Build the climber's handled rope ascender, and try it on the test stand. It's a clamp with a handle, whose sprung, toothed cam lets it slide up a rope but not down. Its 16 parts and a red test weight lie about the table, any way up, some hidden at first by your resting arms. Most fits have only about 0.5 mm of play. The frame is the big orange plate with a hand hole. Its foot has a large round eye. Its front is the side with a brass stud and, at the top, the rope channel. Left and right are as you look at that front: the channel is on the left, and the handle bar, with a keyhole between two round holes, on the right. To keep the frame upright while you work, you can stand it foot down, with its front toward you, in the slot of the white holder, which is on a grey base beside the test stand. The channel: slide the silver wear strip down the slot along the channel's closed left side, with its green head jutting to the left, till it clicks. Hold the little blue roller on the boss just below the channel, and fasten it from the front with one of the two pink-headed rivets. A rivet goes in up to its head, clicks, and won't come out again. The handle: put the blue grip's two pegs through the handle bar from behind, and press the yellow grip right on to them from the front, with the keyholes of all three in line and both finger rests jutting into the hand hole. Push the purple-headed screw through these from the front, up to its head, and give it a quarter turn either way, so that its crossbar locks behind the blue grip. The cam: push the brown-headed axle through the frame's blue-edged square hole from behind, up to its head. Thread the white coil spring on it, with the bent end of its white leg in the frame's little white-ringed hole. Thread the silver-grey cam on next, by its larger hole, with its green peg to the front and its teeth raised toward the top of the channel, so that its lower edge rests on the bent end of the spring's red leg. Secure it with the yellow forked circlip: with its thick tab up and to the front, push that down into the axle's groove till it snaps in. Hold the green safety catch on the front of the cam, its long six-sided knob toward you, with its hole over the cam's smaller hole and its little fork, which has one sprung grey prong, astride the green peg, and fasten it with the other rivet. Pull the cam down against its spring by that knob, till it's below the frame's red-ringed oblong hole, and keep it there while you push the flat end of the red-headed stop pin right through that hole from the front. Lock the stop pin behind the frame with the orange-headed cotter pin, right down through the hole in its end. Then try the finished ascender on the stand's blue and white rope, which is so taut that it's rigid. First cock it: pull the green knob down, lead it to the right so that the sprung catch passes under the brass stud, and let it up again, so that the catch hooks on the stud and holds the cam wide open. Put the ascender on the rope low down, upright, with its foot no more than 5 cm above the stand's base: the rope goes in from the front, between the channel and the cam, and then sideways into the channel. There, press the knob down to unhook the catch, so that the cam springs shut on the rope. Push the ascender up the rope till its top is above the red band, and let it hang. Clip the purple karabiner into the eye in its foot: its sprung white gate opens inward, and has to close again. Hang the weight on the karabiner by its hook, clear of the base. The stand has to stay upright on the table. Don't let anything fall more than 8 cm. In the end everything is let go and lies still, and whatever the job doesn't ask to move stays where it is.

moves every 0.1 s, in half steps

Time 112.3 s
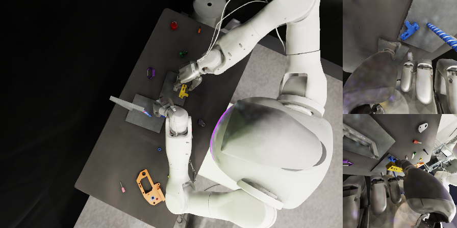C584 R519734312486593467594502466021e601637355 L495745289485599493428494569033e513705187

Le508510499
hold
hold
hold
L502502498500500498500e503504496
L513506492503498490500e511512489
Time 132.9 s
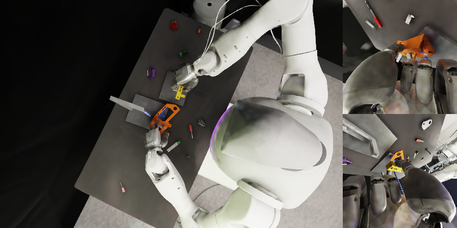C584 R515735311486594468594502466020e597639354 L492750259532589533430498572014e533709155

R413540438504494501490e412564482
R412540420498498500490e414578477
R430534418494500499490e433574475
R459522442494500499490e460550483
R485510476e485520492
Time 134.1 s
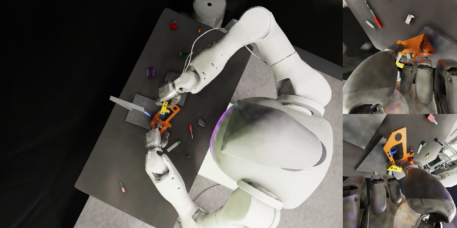C584 R495745293487593466595501468020e578657349 L492750259532589533430498572014e533709155

R498508498
R498508498
R501506496
R499506496
R498508498
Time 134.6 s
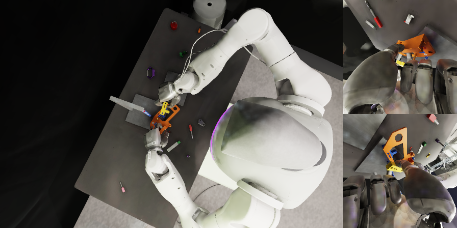C584 R495747293487593466595501468020e577658348 L492750259532589533430498572014e533709155

R500508498
R500508498
R499506496
R499506496
R498506498
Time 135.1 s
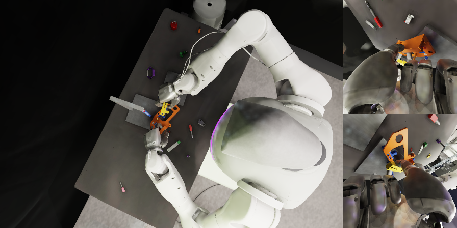C584 R494749292487593466595501468020e576659347 L492750259532589533430498572014e533709155

R500504498
hold
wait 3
L500504500
L500506498
L500506498502500502490
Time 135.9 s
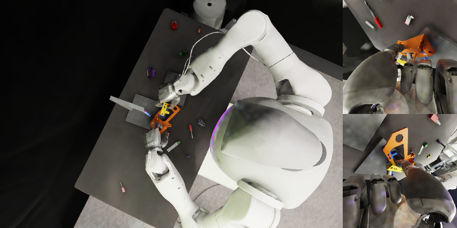C584 R494749292487593466595502468020e576659347 L492750259532589533430498572014e533709156

L498506498
L499506496
L501506496
L500508498502500500490
L498506498
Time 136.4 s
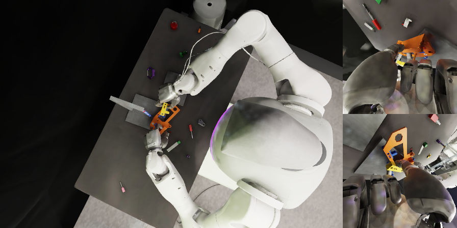C584 R494749292487593466595502468020e576659347 L492752258531589535430496572014e534709155

hold
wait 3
L502500500
L504502501500498502490
hold
hold
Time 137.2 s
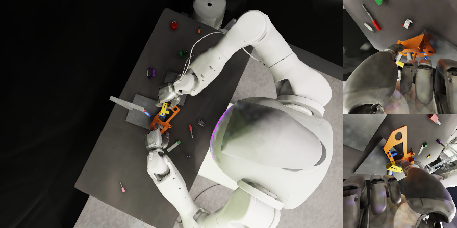C584 R494749292487593466595502468020e576659347 L493753258530589535430496571014e534709155

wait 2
L500502500
hold
L500504500
L500506500
L502506500
L502504500
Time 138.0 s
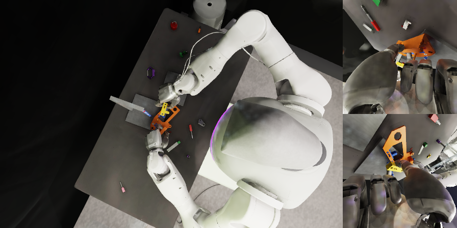C584 R494749292487593466595502468020e576659347 L492754258530589535430496571014e535710155

L502504500
L500506500
L500504500
hold
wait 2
L504500501500496498490
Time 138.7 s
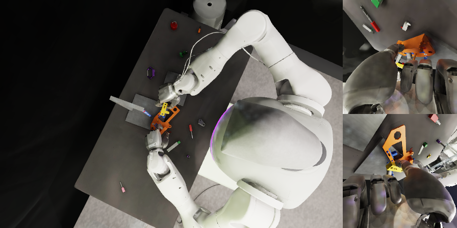C584 R494749292487593466595502468020e576659347 L493755258530589535429496571014e535710155

L508500501500494500490
L508502501500494500490
L506500501500492500490
L506500501500492500490
L506502499500494500490
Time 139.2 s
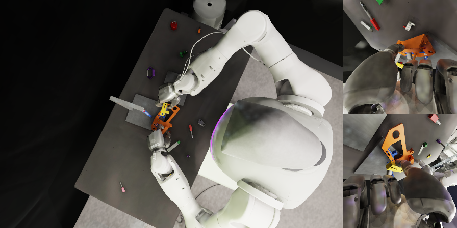C584 R494749292487593466595502468020e576659347 L494755258528589537425496566014e538711154

L508500501500494500490
L508500501500492500490
L506500501500492500490
L506502501500494500490
L508502501500494500490
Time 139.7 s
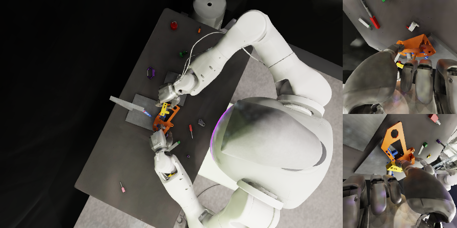C584 R494749292487593466595502468020e576659347 L496755259525589538422496562014e540711153

L508500501500492500490
L506500501500492500490
L506500501500494498490
L508500501500494498490
L508502501500492500490
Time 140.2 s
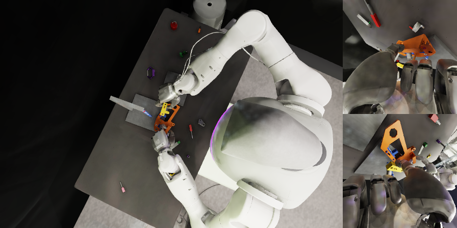C584 R494749292487593466595502468020e576659347 L498755259523589540417496556014e543712152

L506502501500492500490
L506500501500494500490
L506500501500494500490
L506500501500492500490
L508500501500492500490
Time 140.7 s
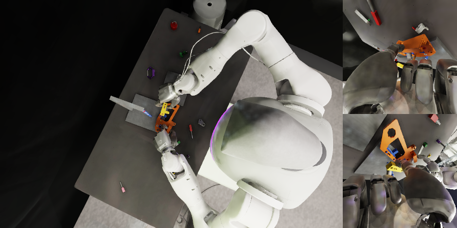C584 R494749292487593466595502468020e576659347 L500755260520589542414496550014e546713151

L508502501500494500490
L506502501500494500490
L506500501500492500490
L506500501500492500490
L506500503500494500490
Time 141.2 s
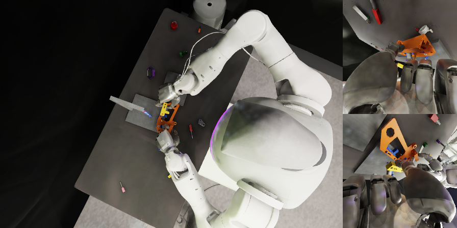C584 R494749292487593466595502468020e576659347 L502755260517589543411496545014e549714151

L506500503500494500490
L508502501500492500490
L508502501500492500490
L506500503500494500490
L506500503500494500490
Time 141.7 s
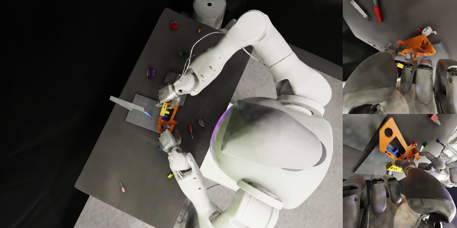C584 R494749292487593466595502468020e576659347 L504755261515589544408496539014e552715152

L508502503500494500490
L508502501498492500490
L508500501498492500490
L508502503500494500490
L506502503500494500490
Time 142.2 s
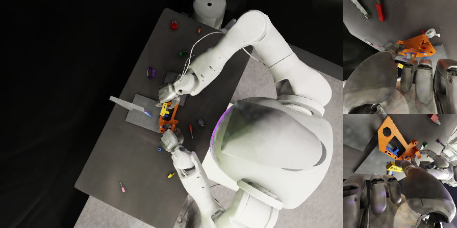C584 R494749292487593466595502468020e576659347 L505755261512589545406496533014e554716152

L504504501
L502506500
L502504500
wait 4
L500502500
L500504500
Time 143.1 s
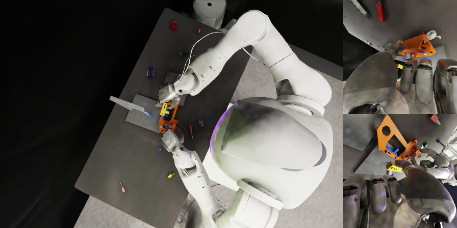C584 R494749292487593466595502468020e576659347 L506756262511589545405496532014e555717153

L500504500
L500504500
L500504498
L500500500
hold
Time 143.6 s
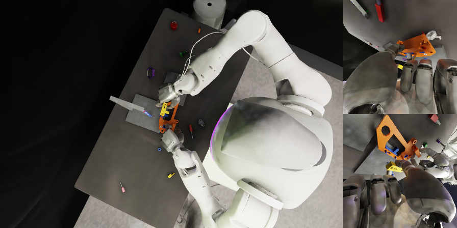C584 R494749292487593466595502468020e576660347 L506756262511589545405496532014e555717153

hold
hold
R498508500500502500490
R498516498
R498518498500502502490
R498516498500504502490
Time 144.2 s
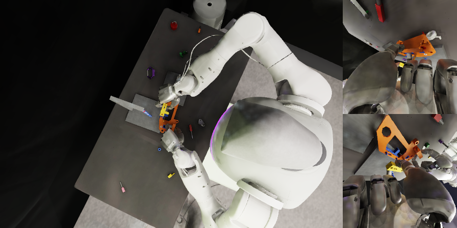C584 R494752291486593466594502466020e575661347 L506756262511589545405496532014e555717153

R498514498
R498512498
R500512498502502500490
R500510500
R498510500
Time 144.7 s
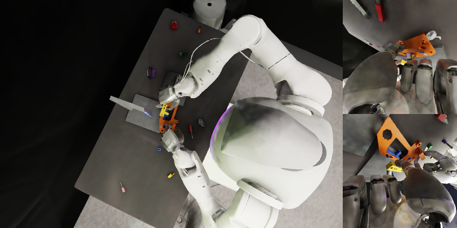C584 R494755291485593468593503465020e573663346 L506756262511589545405496532014e555717153

R498510498
R500506498500502500490
R500506500
R498506498
R498506498
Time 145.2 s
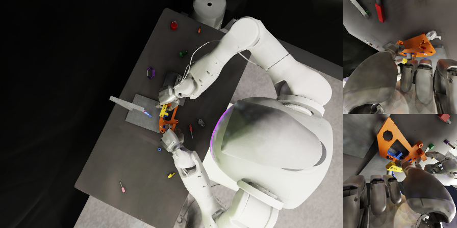C584 R494757291485593468593503464020e573665345 L506756262511589545405496532014e555717153

R500506500
R500506500502502500490
R498508498e491496493
R498508498
R498506500
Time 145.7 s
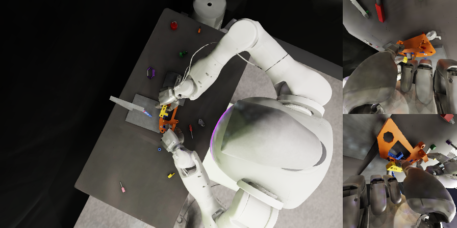C584 R493759291484594469593503463020e571665344 L506756262511589545405496532014e555717153

R500506500500502500490
R500506498
hold
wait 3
R500502500
R500506500
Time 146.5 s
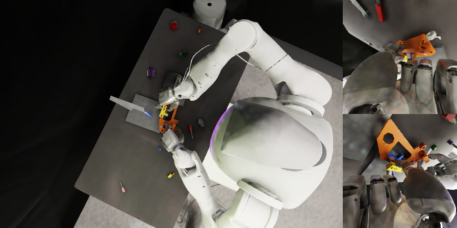C584 R493760290484594469592503462020e571666343 L506756262511589545405496532014e555717153

R500506500
R500504498
R498506498498500500490
R498504500
hold
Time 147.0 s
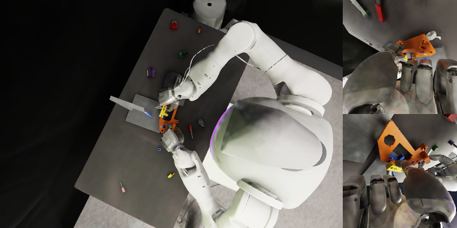C584 R493762290484594468592503462020e571667343 L506756262511589545405496532014e555717153

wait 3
R500502500502498500490
R500504500
R502504500500498498490
R502504500497498496490
R500506500498500500490
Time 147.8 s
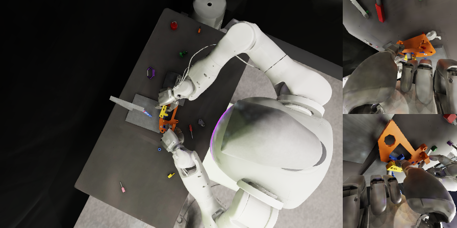C584 R493762290486593467593502463020e570667343 L506756262511589545405496532014e555717153

R500506500502502502490
R502504500
R500500500
hold
hold
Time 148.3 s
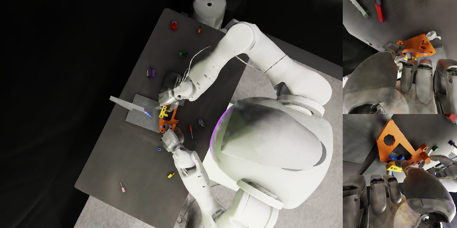C584 R493762290485593468593503463020e570667343 L506756262511589545405496532014e555717153

hold
hold
R502500502502498500490
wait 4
R502502500
R502504500502498500490
R500504500
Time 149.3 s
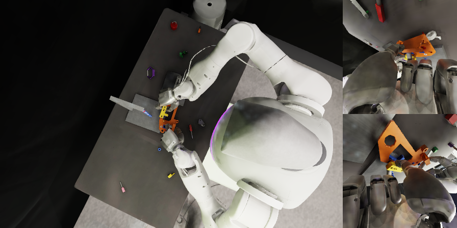C584 R493763290485594469593503464020e570667342 L506756262511589545405496532014e555717153

R500504500498502498490
hold
hold
hold
hold
R500502500502498502490
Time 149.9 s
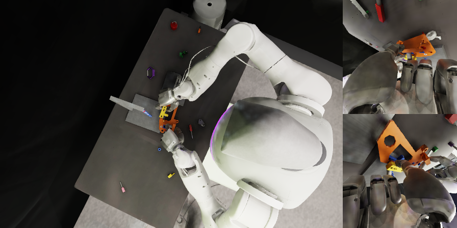C584 R493763290485594469593503464020e570668342 L506756262511589545405496532014e555717153

R500504500
R502506500
R502504500498502498490
hold
hold
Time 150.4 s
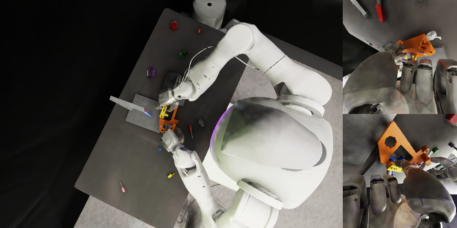C584 R493764290485594469593502464020e570668342 L506756262511589545405496532014e555717153

hold
hold
R500502500
hold
R500504500
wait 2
R500502500
R500504500
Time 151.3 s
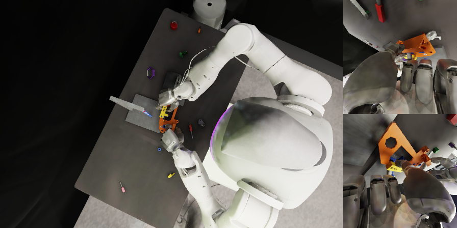C584 R493764290485594468593502463020e570668342 L506756262511589545405496532014e555717153

R500504500
hold
R500500500
hold
R502498500
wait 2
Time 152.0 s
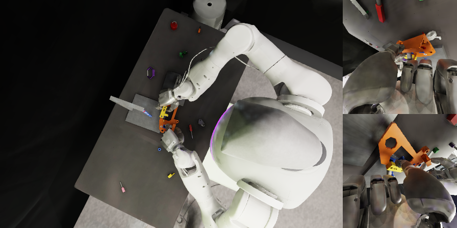C584 R493764290485594469593502463020e570668342 L506756262511589545405496532014e555717153

hold
hold
R498500500500500500519
R498500500500500500519
R500500500500500500515
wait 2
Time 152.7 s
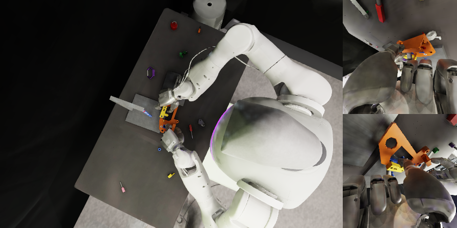C584 R493765290486594469593502463035e570668342 L506756262511589545405496532014e555717153

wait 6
R504480499
R510460499
R512454504
R512456502
R506476501
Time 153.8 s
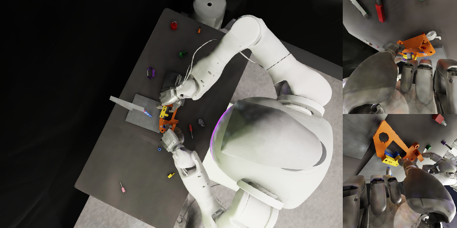C584 R496755290485594469593502463035e573662345 L506756262511589545405496532014e555717153

R500494502
hold
hold
R489468535503508506515
R477438568506514513515
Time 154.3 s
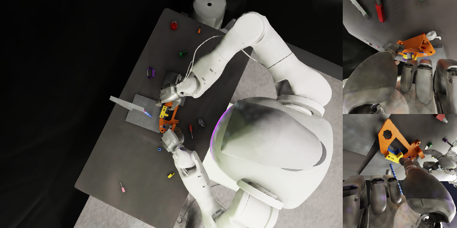C584 R494750295481594471591506460045e576659347 L506756262511589545405496532014e555717153

R474426577508518517507
R478424576508518517500
R482422572506518515500
R485418571506520517500
R489416569504520517500e543456512
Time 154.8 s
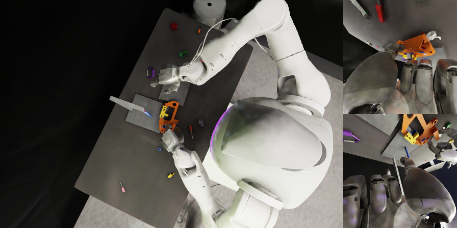C584 R490729315463591481581522445049e588650353 L506756262511589545405496532014e555717153

R493412568504520517500e545454510
R498410564502520518500
R500410561501520520500
R506408559499522520500
R511406556497522520500
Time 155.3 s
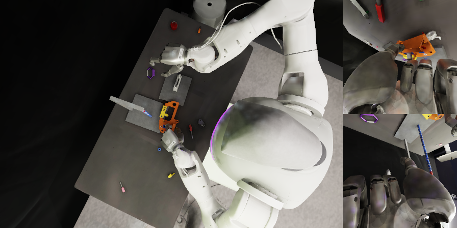C584 R490705331445583491564535431049e601642356 L506756262511589545405496532014e555717153

R515412552497520520500e554474503
R520418549495520520500e549468496
R516462532495516507500
R510508515497508496500
R509522509497506494500
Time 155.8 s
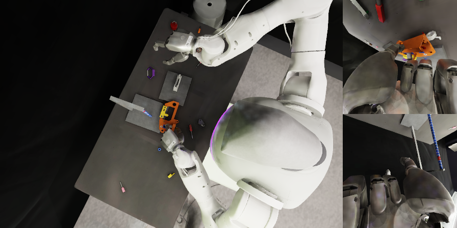C584 R494695340438579496551536422049e609636356 L506756262511589545405496532014e555717153

R509524511495506493500
R507522509497506492500
R509524509497506492500
R505514507499504496500
R507516507497504496500
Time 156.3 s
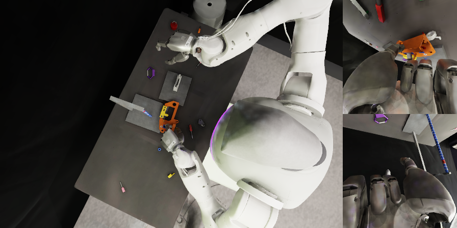C584 R496700342443582497549531418049e607633354 L506756262511589545405496532014e555717153

R509520507497504494500e486474486
R511526510497506492500e480468483
R507520509497506492500
R509522509497506492500
R509524507497506492500e482480485
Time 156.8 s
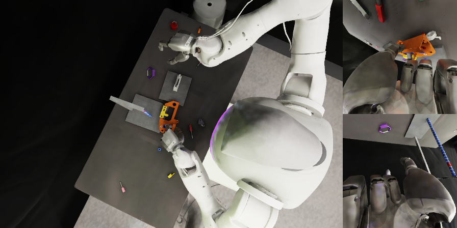C584 R499707345450586497546524415049e604629352 L506756262511589545405496532014e555717153

R511526510497506492500e476474481
R503512504
R505512505499502496500
R511520508497504494500e482480484
R513524508495506491500e477474479
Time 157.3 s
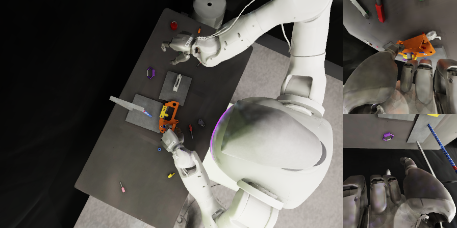C584 R502712347455589497544519412049e599625348 L506756262511589545405496532014e555717153

R509520507497506494500
R511522510497506494500
R513524510497506492500e478484483
R513524508497506492500e473478476
R505510505
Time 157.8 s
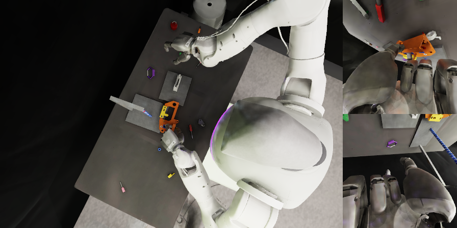C584 R505718349461592496540513409049e595622345 L506756262511589545405496532014e555717153

R507510505499504496500
R513518508499506494500e480486481
R515522508497506492500e473484476
R513520508497506492500
R515522508497506492500
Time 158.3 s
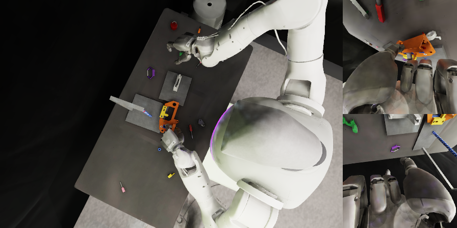C584 R509723351467594496535509407049e591620342 L506756262511589545405496532014e555717153

R515522508499506492500e480492483
R515520508499506494500e475490478
R513518508497506494500
R515520508497508492500
R517520508497508492500
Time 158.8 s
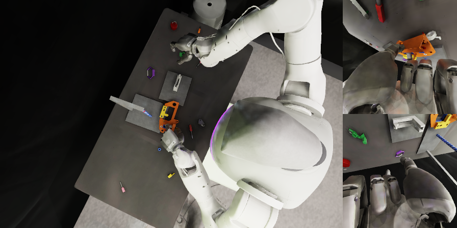C584 R513728353473596496530504405049e587620339 L506756262511589545405496532014e555717153

R517520508497506492500e480494483
R519520509497506492500e475492478
R517518508499506492500
R515518508499506494500
R515518506499506494500
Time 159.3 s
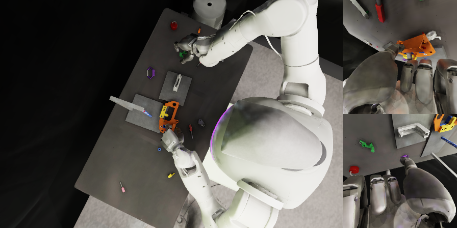C584 R518733355480598495524500403049e583620337 L506756262511589545405496532014e555717153

R519518509497508492500e482500485
R519518509497508492500e480498483
R517518506499506492500
R519518507499508492500
R519518509497508494500
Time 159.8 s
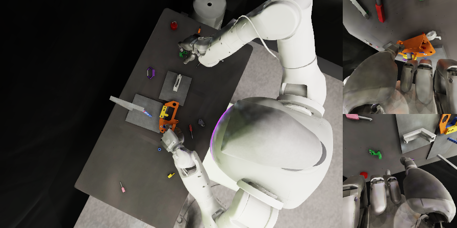C584 R523738357487599494516497401049e580621335 L506756262511589545405496532014e555717153

R515516508497506494500
R517514506499508494500e480500483
R521516507499508492500e477498479
R519516509499506492500
R519516509499508494500
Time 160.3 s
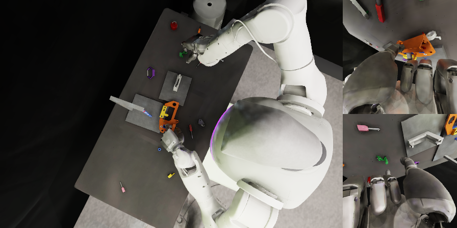C584 R528742359493600494509494401049e577622333 L506756262511589545405496532014e555717153

R521516507499510492500
R523516507497510492500e483504488
R515510506499506496500e482500484
R513510506499504494500
R519514507499508492500
